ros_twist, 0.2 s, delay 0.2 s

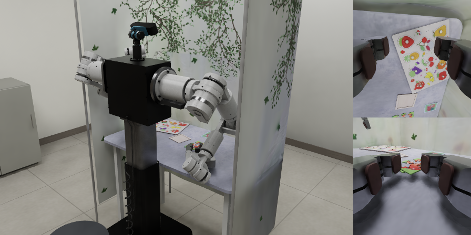R 368 -90 33, 75 66 -10, 66 -75 -3, 45. L 442 434 117, 26 0 -97, 96 -3 26, 102. Camera -1083 -1141 869, 72 60 -34, 64 -77 0

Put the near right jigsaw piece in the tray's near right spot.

right_twist: {linear: {x: -0.002, y: 0.002, z: -0.001}, angular: {x: -0.03, y: 0.02, z: 0.02}}
right_gripper: {position: 0.045}
left_twist: {linear: {x: 0.000, y: 0.000, z: 0.000}, angular: {x: 0.00, y: 0.00, z: 0.00}}
left_gripper: {position: 0.102}
